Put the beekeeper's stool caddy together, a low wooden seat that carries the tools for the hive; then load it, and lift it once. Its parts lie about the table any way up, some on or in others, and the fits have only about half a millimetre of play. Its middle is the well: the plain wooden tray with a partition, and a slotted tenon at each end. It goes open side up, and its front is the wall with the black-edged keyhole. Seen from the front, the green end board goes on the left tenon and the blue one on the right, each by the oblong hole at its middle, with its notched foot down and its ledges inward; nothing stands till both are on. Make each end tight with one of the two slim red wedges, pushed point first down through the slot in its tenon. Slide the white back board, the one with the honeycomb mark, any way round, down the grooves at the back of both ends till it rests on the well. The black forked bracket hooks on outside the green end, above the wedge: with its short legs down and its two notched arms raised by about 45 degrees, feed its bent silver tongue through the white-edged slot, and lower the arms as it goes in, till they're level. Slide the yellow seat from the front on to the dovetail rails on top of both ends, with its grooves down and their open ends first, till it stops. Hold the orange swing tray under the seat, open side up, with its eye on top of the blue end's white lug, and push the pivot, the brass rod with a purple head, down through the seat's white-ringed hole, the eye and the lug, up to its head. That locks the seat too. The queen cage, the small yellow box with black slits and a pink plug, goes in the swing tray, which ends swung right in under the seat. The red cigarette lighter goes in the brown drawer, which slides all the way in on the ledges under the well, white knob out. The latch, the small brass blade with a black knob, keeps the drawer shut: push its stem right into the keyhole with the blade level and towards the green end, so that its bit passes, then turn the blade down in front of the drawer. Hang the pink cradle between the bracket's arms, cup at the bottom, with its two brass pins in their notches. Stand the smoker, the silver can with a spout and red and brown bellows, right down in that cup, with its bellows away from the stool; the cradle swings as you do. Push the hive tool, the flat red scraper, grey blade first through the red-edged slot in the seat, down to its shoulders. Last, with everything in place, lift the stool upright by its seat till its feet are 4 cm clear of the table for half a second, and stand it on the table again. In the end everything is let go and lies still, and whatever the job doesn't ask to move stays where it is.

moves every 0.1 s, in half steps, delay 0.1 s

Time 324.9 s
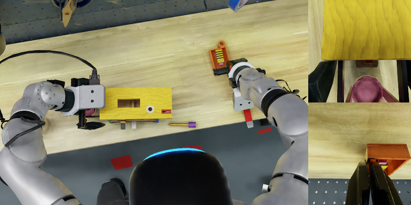C581 R551752315489586551402500479003e565678267 L473740285561580498501497400079e449673255

R502502498
R500502496
R500502496
R500502496
R500502496
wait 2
Le489514481
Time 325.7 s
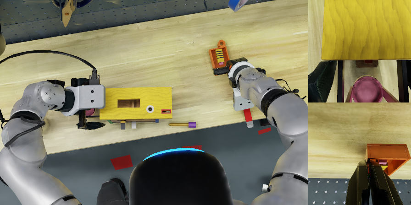C581 R551752315490586551402501478003e565678267 L473740285561580498501497400079e449674255

Le483536461
L499494510e487552451
L496484526508498503500e496540466
L491486519506498504500
L486500499
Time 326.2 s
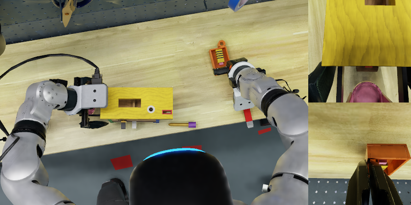C581 R551752315490586551402501478003e565678267 L475739287562578500500499400079e448680249

L483516479492498505500
L486516477492498503500
L491510485494498502500
L494504496
hold
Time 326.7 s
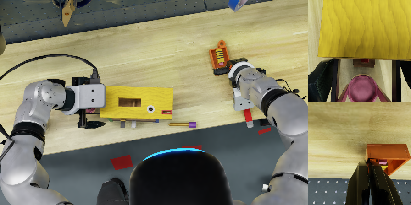C581 R551752315490586551402501478003e565678267 L473740286561580499501498400079e447681248

L500504498
L500502498
hold
R498480500 L488482497
R494456498 L478464494
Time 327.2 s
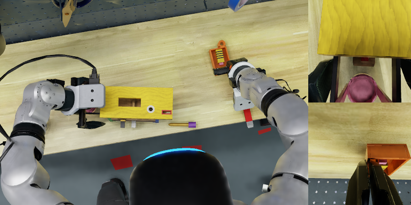C581 R551752314490586550402501478003e566677267 L472740286560580499501497400079e447681247

R474426492500496504498 L468432496504502500500
R448404492503494510498 L468410500510502499500
R425394479501490516498 L494410502524504500487
R410394467499488518498 L524416502538506501487
R412406468497488518498 L540438501540506501485
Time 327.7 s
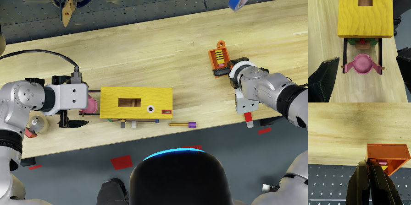C581 R547737310488588547403500475003e573666267 L466726285558581505501505400071e439672242

R418418472497490516498 L538450499536506501492
R426426475499492514498 L534460502532504502500
R447446488501496512498 L518472501522502502500
R443450488501494514498 L518476501522502502494
R435448485501494514498 L518476501526502502494
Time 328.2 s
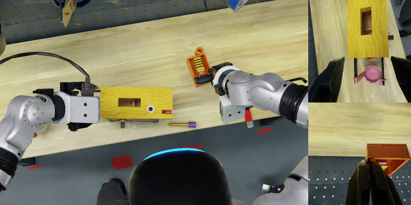C581 R535725302480589541405493468003e575659267 L472718284557579521497527404059e435665234

R421438478501492516498 L520470499532502504500
R441454486501494514498 L516478501522502504500
R437464481501494514498 L516478501522502504493
R429466477501492516498 L518480501526502504493
R412462470499490518498 L520476499530504504500
